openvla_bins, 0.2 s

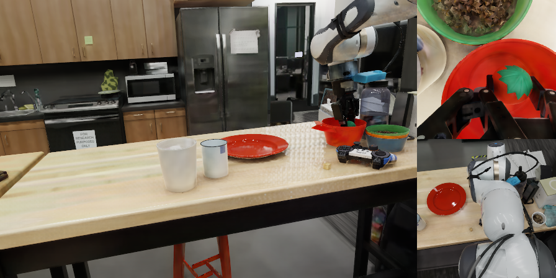R 473 -39 965, 16 98 13, -80 20 -56, 43. Camera 314, -7 -96 -27

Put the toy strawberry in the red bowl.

128 131 128 128 129 128 9
